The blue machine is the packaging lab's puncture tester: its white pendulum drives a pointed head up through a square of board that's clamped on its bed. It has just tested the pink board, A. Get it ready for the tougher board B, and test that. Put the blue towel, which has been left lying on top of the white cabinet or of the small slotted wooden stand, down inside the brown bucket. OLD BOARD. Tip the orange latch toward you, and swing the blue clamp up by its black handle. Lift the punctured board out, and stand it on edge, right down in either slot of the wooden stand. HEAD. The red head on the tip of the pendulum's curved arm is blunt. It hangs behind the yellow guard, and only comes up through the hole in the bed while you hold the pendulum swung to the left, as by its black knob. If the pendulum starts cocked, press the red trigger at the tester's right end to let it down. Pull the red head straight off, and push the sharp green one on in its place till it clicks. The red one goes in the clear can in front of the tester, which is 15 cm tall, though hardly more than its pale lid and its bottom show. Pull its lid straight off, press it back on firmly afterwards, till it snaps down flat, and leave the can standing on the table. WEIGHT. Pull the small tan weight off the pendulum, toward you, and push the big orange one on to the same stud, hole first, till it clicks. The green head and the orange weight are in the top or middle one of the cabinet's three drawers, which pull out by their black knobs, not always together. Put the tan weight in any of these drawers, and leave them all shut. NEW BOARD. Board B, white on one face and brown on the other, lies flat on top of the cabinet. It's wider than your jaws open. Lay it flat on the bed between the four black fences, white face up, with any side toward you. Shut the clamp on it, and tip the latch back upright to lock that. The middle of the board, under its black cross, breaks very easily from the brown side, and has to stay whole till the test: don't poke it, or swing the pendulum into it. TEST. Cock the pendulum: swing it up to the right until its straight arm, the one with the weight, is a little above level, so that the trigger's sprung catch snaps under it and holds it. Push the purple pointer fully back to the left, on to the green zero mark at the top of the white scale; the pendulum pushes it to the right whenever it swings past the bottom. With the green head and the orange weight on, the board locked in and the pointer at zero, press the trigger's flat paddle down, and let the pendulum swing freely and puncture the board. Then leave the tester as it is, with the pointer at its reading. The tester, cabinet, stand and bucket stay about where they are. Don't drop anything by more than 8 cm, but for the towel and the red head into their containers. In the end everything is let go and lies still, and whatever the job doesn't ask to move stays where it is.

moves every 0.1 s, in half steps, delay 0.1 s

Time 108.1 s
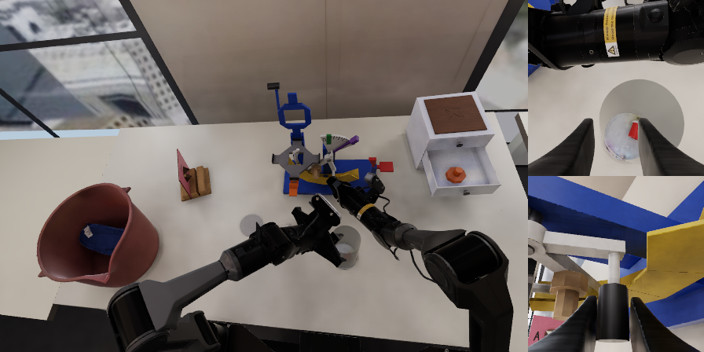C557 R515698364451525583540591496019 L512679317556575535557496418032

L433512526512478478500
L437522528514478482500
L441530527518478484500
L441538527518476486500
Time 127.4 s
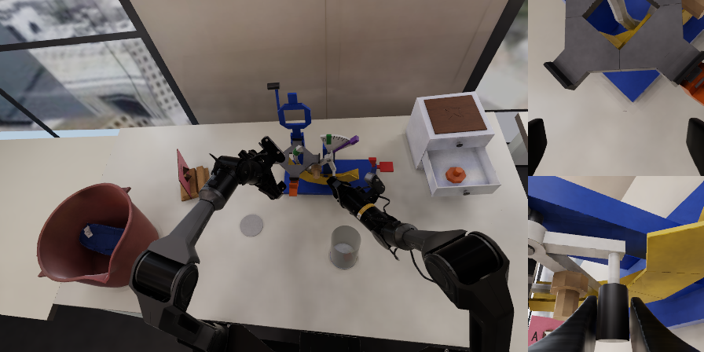C557 R516698364451526583541591496019 L472683362523588542561521423099

R498510496 L469534474491490495500
R500510496 L466538468491488495500
R498512496 L459548461487484493500
R498512496 L470534471491488495500
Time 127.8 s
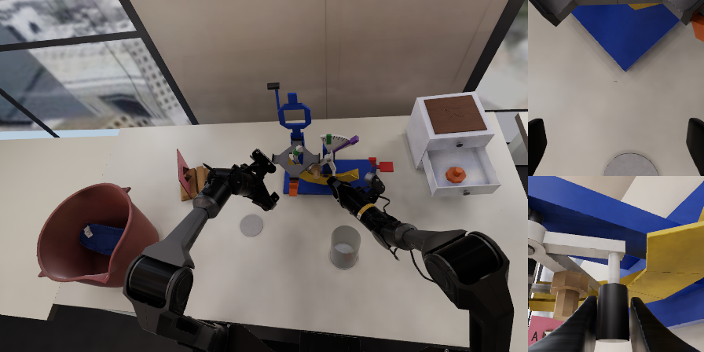C557 R516698364451526583541591496019 L465691356522590537567514427099

R498510496 L475538473495488493500
R498510496 L472544471497484490500
R500512496 L467556464495480491500
R498510496 L477540475497486492500
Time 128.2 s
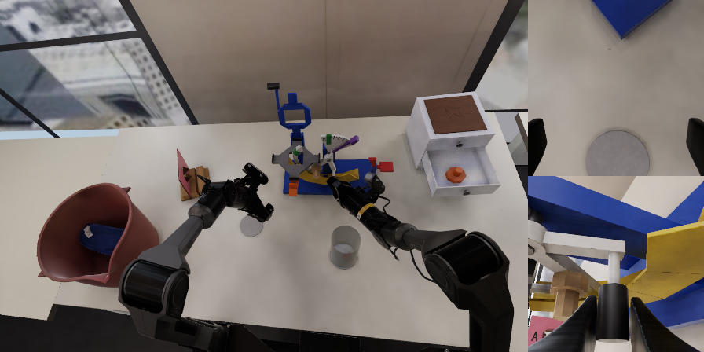C557 R516698364451526583541591496019 L460699350521592534573508432099

R498512496 L478536481497486492500
R500510496 L476532485497486494500
R498510496 L474534485497486494500
R498512496 L478532487497488494500
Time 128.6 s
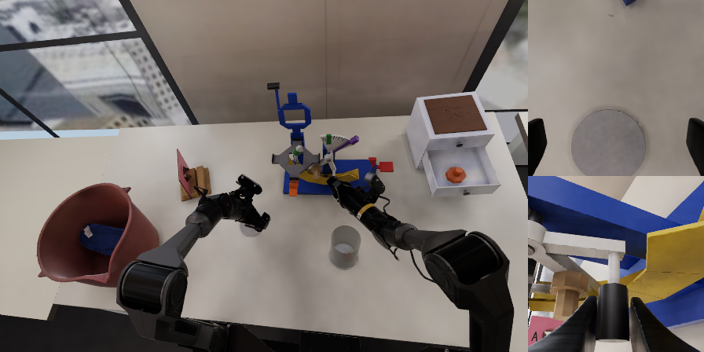C557 R516698364451526583541591496019 L456705346521592533578504438099

R498510496 L483526490497490494500
R498510496 L487524490496492497500
R498510496 L487522492496494498500
R498512496 L489522489496494498500
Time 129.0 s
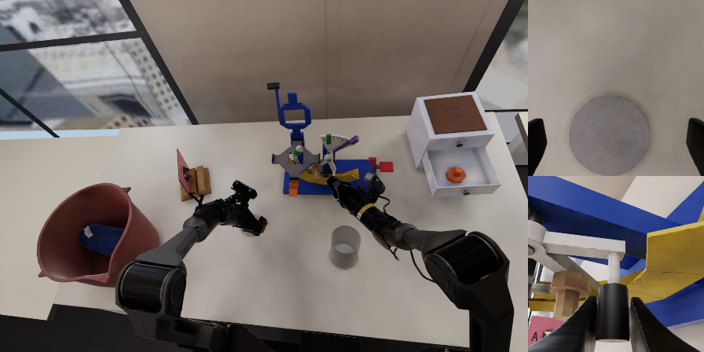C557 R516698364451526583541591496019 L453709344521592533582502443099

R498510496 L489522491496496498500
R498510496 L489520491496496498500
R500512496 L489520491496496498500
R500512496 L491518491496496498500
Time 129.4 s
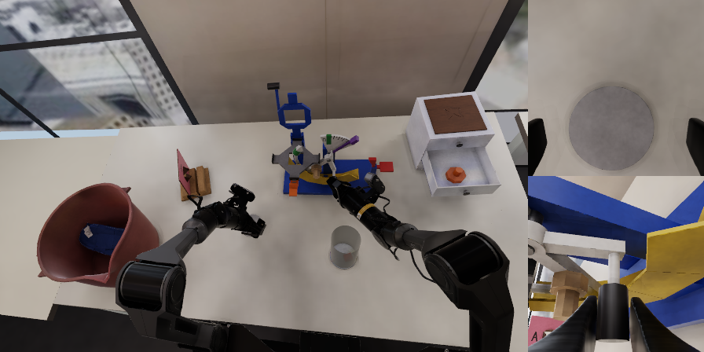C557 R516698364451526584541591496019 L451712343521592533584501445099

R498512496 L495516495
R498510496 L498512496
R500510496 L498508498
R498510496 L498508496
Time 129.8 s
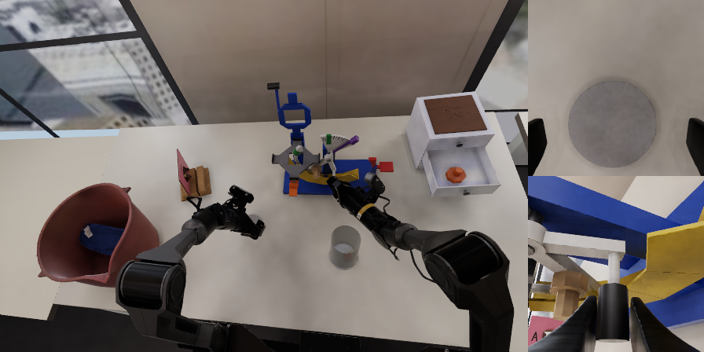C557 R516698364451526584541591496019 L450713342521592533584500446099

R498510496 L500508496
R500510496 L500508496
R500510496 L500506498
R498512496 L500504498
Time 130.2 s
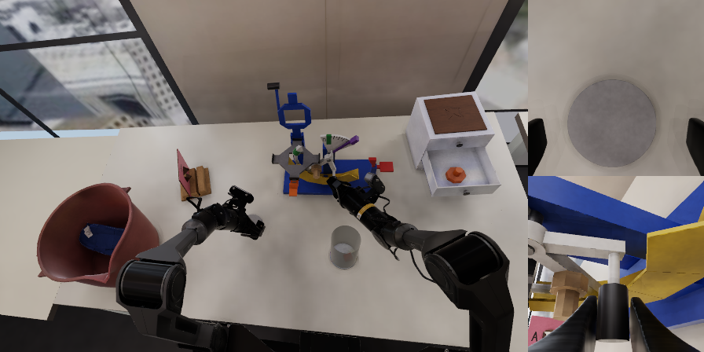C557 R516698364451526584541591496019 L450713342521592532584499446099

R500512496
R500510496
R498510496
R498512496
R498512496
R522498497498500500490 L499514506502498500500
R544486501498502502490 L499526512504498500500
R562468499 L499534508
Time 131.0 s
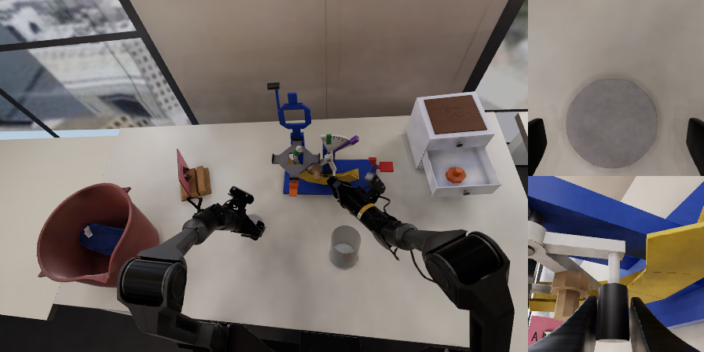C557 R517698364451526583541591496019 L450715342521592532585499447099

R570450498498504502490 L500532502
R560432499500504504490 L500528498500500500500
R548418500501504506490 L500524498
R532438502501504508490 L502514500
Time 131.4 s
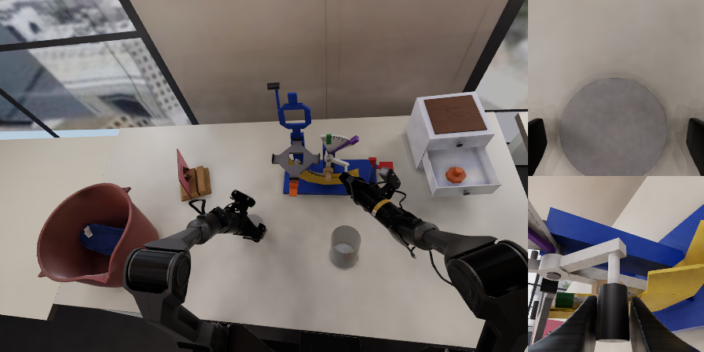C557 R525691362452527583543590496019 L450720343521592533585499447099

R514430502503502510490 L502508500
R500420504503502508490 L502506500
R500434504503502506490 L502506500
R482430504503500508490 L502504498
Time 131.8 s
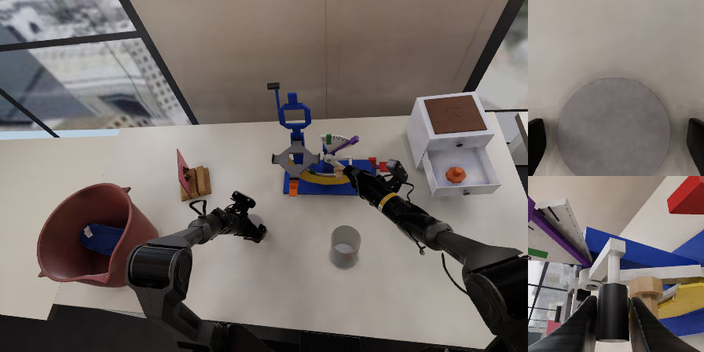C557 R527681362452526583542590496019 L450722343521592533585500448099

R468426506503500508490 L502504496
R461430507503500508490 L502504496
R457440507503500508490 L502504496
R464458506503500508490 L502504496496502500465
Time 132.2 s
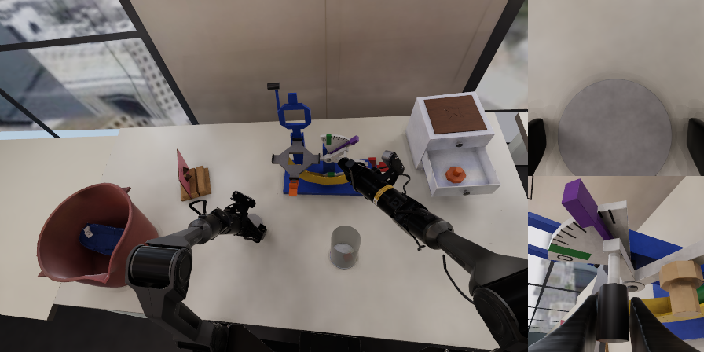C557 R522673363451526583542591496019 L450722343521592534585500447099

R470468506503500506490 L502504496496502500465
R474470503505498509490 L503504494496502500479
R478470503505498509490 L502502496498502500490
R486476502505498507490 L502502498498502500490
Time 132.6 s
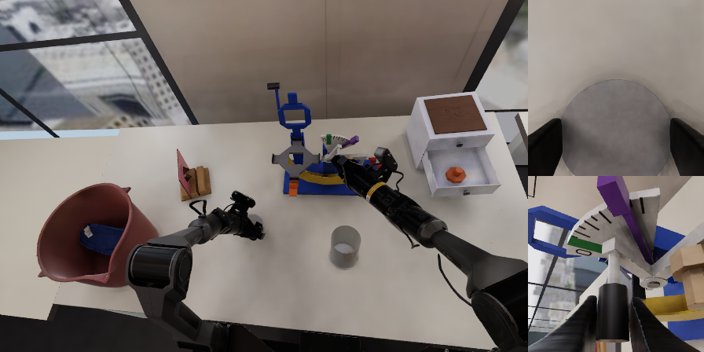C557 R518670363451526583542591496019 L449722343520592534585500448075

R488478501505498507490 L502502498498502500490
R500484502503500508490 L500490502500502500490
R511492505503502506490 L500478504502500500490
R515496504501502506490 L500462504
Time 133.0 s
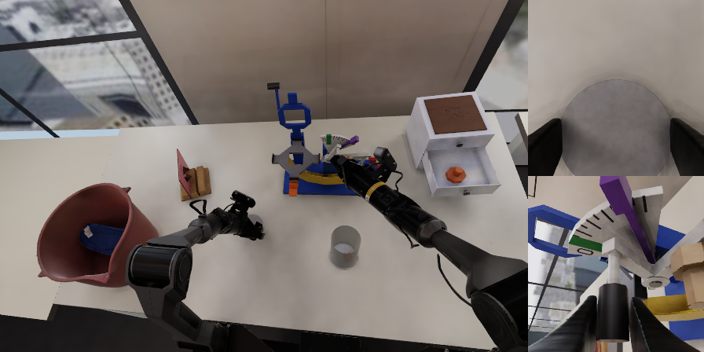C557 R518670363451526583542591496019 L449722343520592533585500448075

R519500504501502506490 L503452506
R523502505500504504490 L503444512506498499490
R521500506 L502448518510498499490
R517500506 L501450522512498499490
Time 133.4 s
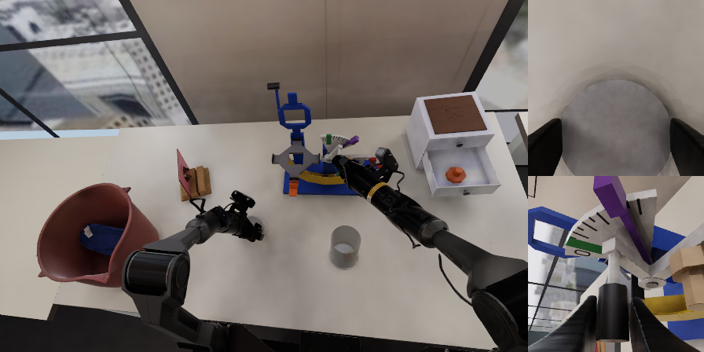C557 R519670363451526583542591496019 L449719341520594529585498447075

R515498504 L502454520512498497490
R515498504 L502454520510498497490
R515498506 L502454520510498497490
R515498506 L502454520510498499490
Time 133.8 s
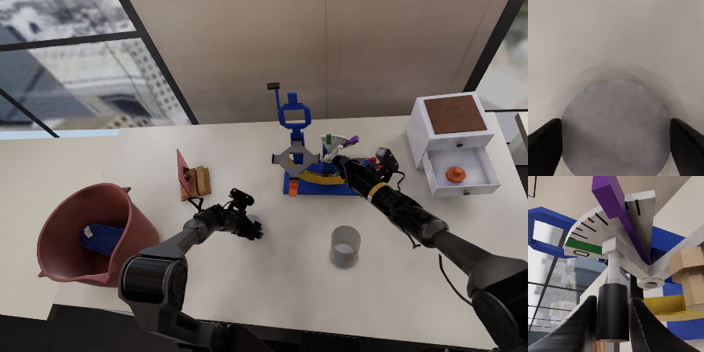C557 R519671363451526583542591496019 L450715341521594529584498446075

R515498504 L500454520512498499490
R513498505 L500460520512498499490
R511496505 L502464520512498497490
R509496505 L502468520510498497490
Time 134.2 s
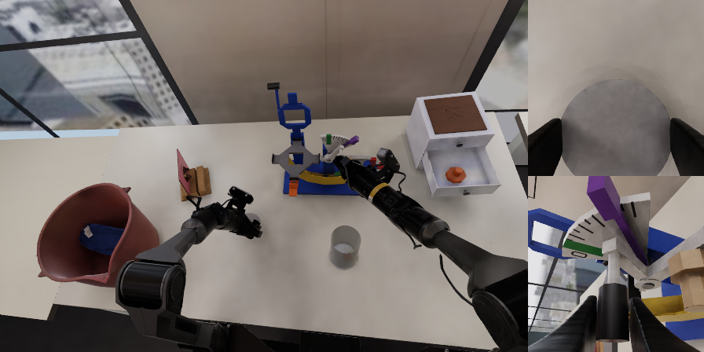C557 R520671363451526583542591496019 L450713341520594529584499446075

R509496505 L502470520512498499490
R509496505 L503470522512498499490
R509496505 L503472522512498499490
R509496505 L502478518510498499490
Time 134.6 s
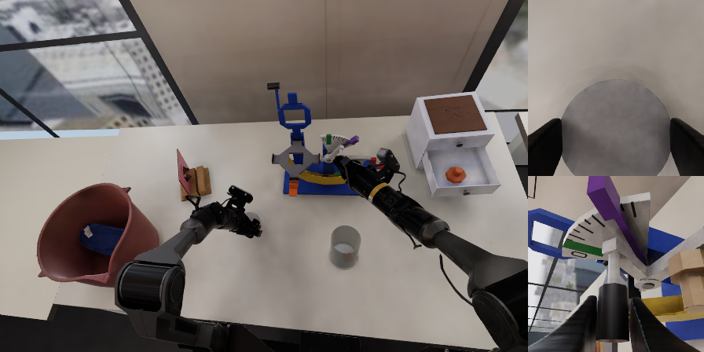C557 R520671363451526583542591496019 L450712341520593530584499446075

R507496505 L501486512506498499490
R507496505 L499492508
R506496503 L499496506
R506496503
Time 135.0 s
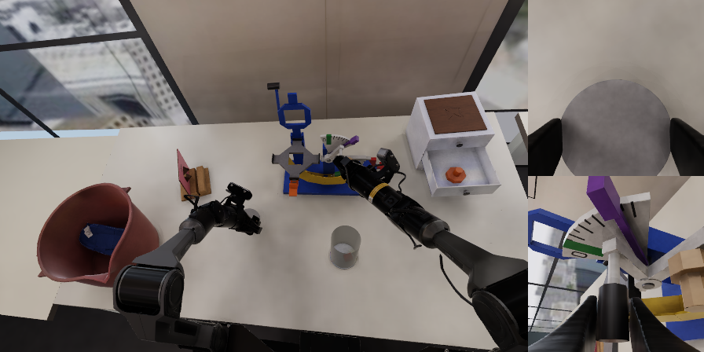C557 R520671363451526583541591496019 L450709343521592533585500447075

R506496503
R506496503
R506498503
R504498503
R502498502
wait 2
R502498502500500500516 L523490493498504500490
R502498502500500502516 L547480486498510498490
R502498502500500502512 L565468474494516501490
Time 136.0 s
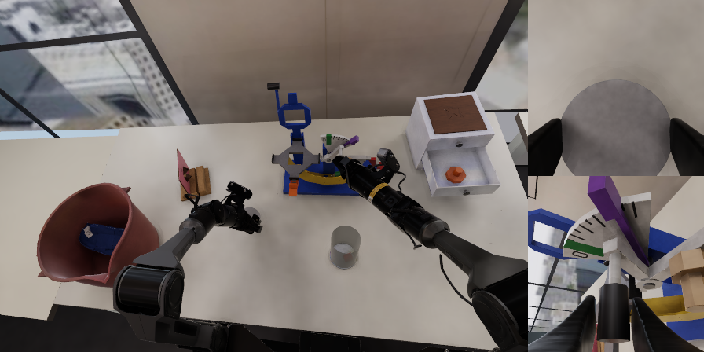C557 R520670363451524583541591497027 L451708344521592534585500447075

R504508502 L572464463490518503490
R504510502 L573462457489518505490
R502510502 L546476466490512503490
R500510486 L544476466491514505490
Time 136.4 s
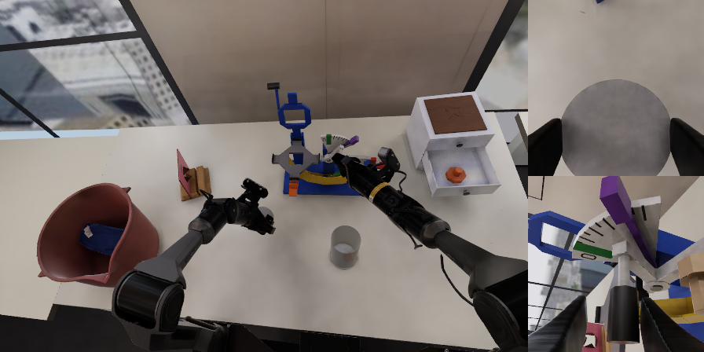C557 R520669363450523584540592498034 L463702340523593529579500439075

R496510470 L552470462491520507490
R493510457 L563460456489524511490
R492506467 L544472464491518509490
R492510471496500498500 L545472470493516507490
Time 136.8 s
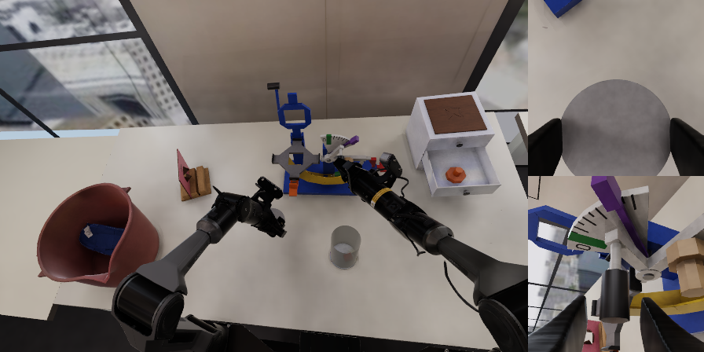C557 R520670359451525584540591497034 L471696335522595524572500431075

R497516472 L553468471495520507490
R498522468494500499500 L567462470495524505490
R497520476 L545476474495518505490
R505530487496498497500 L545482474495516505490
